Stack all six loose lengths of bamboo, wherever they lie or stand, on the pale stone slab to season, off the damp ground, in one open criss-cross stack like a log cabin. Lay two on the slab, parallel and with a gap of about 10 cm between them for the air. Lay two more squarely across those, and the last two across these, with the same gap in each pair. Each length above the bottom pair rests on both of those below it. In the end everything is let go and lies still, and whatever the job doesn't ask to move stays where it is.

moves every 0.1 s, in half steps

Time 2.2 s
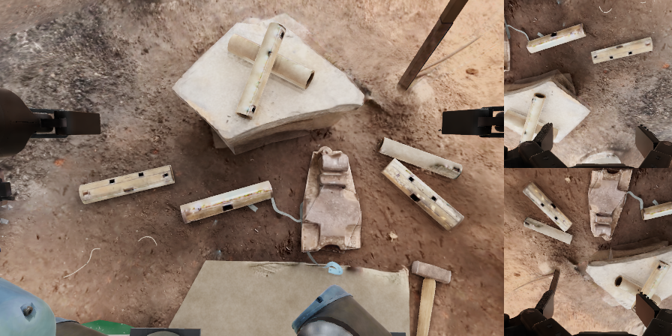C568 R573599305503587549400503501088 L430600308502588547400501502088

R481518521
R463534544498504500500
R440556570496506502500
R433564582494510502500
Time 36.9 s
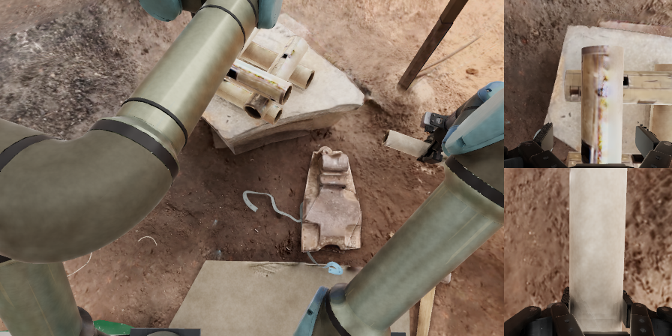C568 R627734356492600502537501593051 L471658389501600499552500586088

R455376521 L391440449
R438372532 L374464434
R434374536 L374470434
R425380541502502498490 L374474434
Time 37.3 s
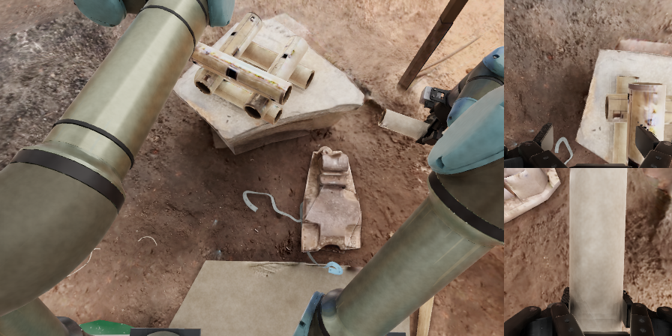C568 R618714360492600502537501593051 L452651379501600499552500586088

R423382541 L374474434
R421386543504504496490 L374474434
R421386543504504494490 L374474432
R415390545504506494490 L378476434
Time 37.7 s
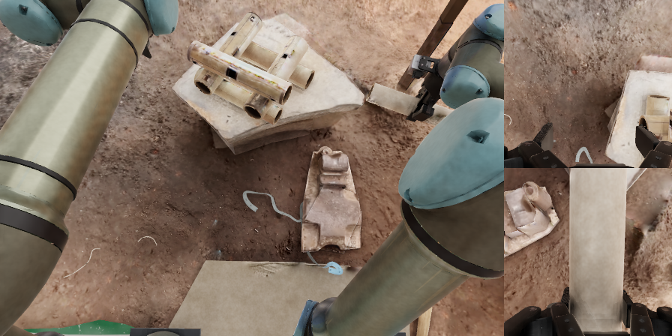C568 R602691369495600505539498592051 L427646365502600499552500586088

R413392547504506494490 L380476434
R407400550504506494490 L397480446
R403406552504506494490 L413484453
R394416556504504494490 L453492475
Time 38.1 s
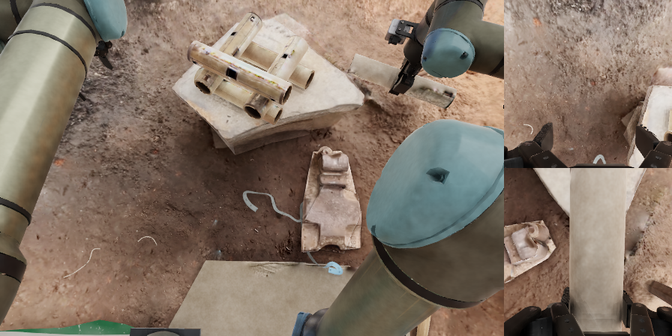C568 R588675376498600507542494591051 L410643357502600499552500586088

R390424557504506494490 L479496489
R384438561504506494490
R382446565504506494490
R378464565504504494490
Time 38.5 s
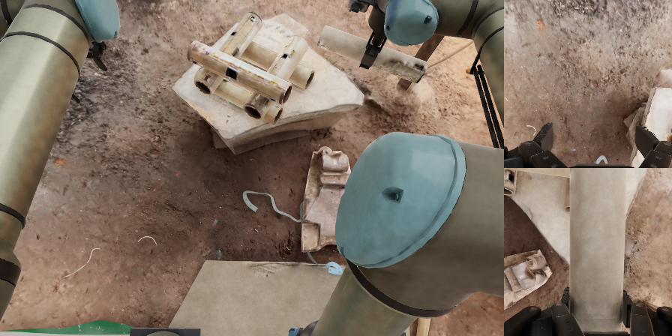C568 R564661389502599511545490589051 L408642355502600499552500586088

R376470566504506494490
R372484566504506494490
R372492568504506494490
R372500568504504494490
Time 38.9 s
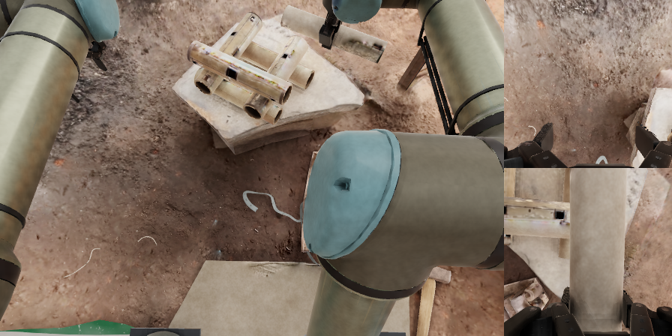C568 R541657401506599514548485587051 L408642355501600499552500586088

R374502568504506494490
R372506568502506494490
R370506566502506494490
R382516561502504494490
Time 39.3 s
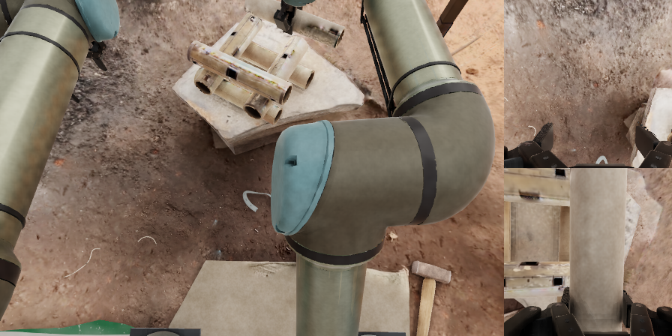C568 R518657413510598516550481584051 L408642355501600499552500586088

R394524556504504496490
R427544540
R448552527
R479542509
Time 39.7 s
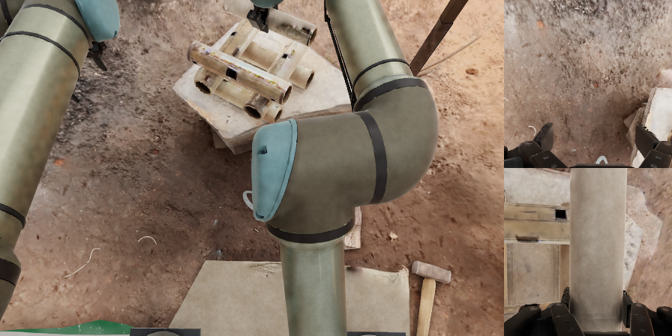C568 R506663420511598517551480583051 L408642355501600499552500586088

R490518505
hold
hold
R500504500
R500504500
R500504500
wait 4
R498518498498500498490
R496534498498502496490
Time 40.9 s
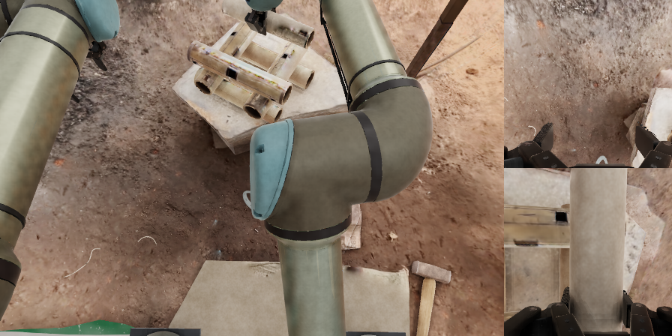C568 R505667420512598517551480583051 L408642355501600499552500586088

R496540498
R498532498
R498524498
R498520498
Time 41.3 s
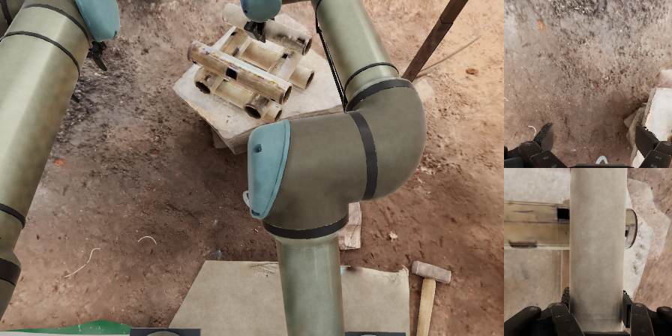C568 R505672420513598516552479583051 L408642355501600499552500586088

R500510500
R500504500
R500500500500500500537
R500500500500500500537
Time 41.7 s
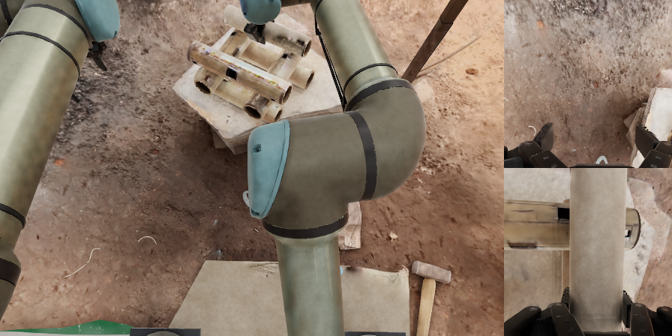C568 R505673420513598516552479583051 L408642355501600499552500586088

R500500500500500500537
R500500500500500500528
R500500500500500500517
hold
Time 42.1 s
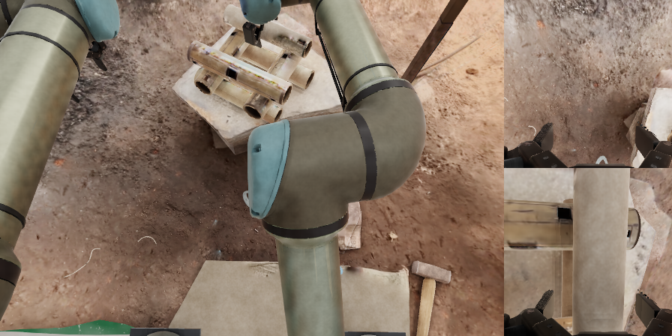C568 R505673420513598516552479583087 L408642355501600499552500586088

hold
hold
hold
hold
R508474495
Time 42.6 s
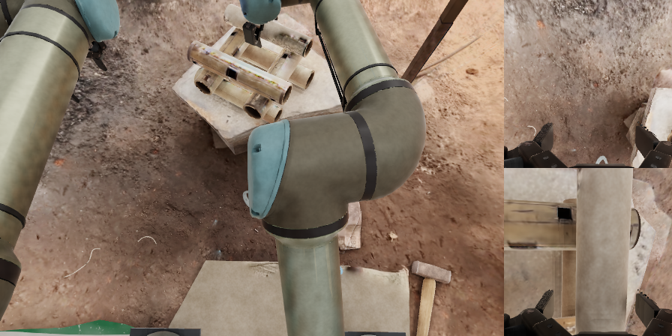C568 R505673420513598516552479583087 L408642355501600499552500586088

R517448491
R529418478
R536408470
R548408443
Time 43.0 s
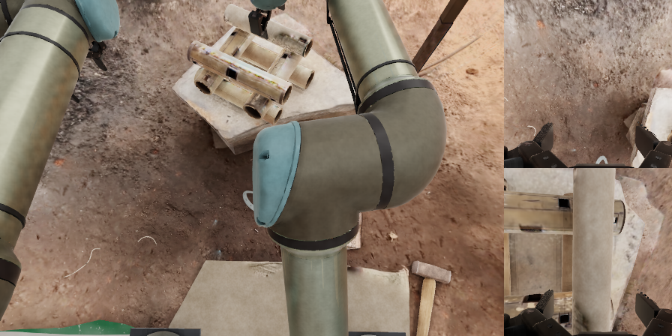C568 R510660416513598516552479583087 L408642355501600499552500586088

R555418425
R560430408
R560438404
R558448403
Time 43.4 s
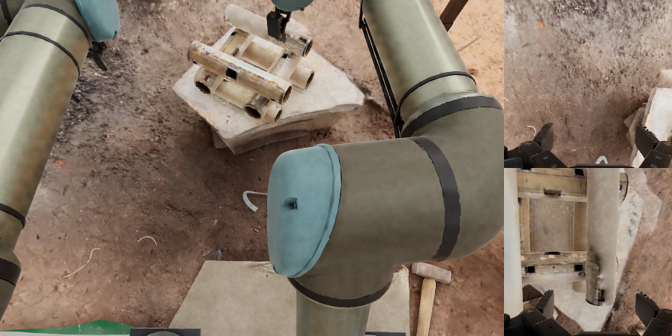C568 R520648399513598516552479583087 L408642355501600499552500586088

R558450407
R549460423
R540466432
R522480463
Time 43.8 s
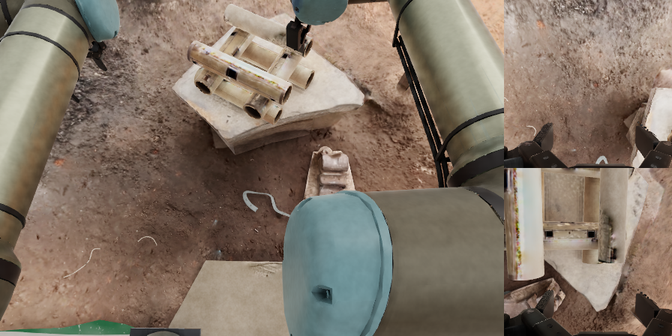C568 R528642387513598516552479583087 L408642355501600499552500586088

R509490485
hold
hold
hold
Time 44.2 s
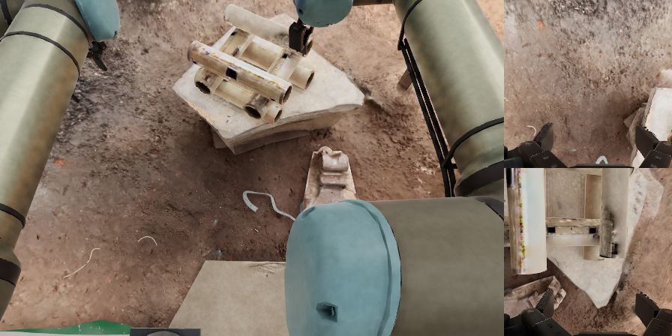C568 R529641385513598516552479583087 L408642355501600499552500586088

hold
hold
hold
hold
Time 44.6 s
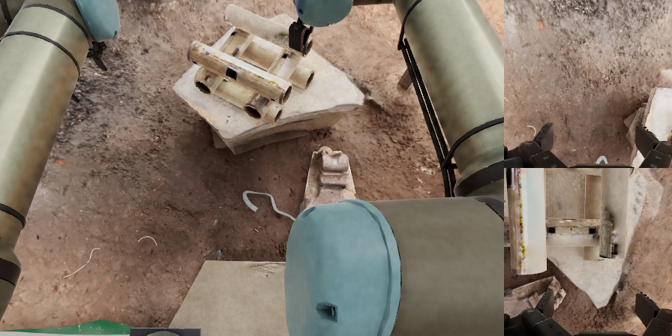C568 R529641385513598516552479583087 L408642355501600499552500586088

hold
hold
hold
hold
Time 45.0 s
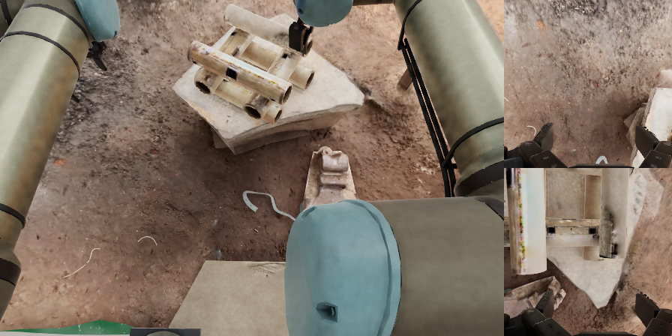C568 R529641385513598516552479583087 L408642355501600499552500586088

done
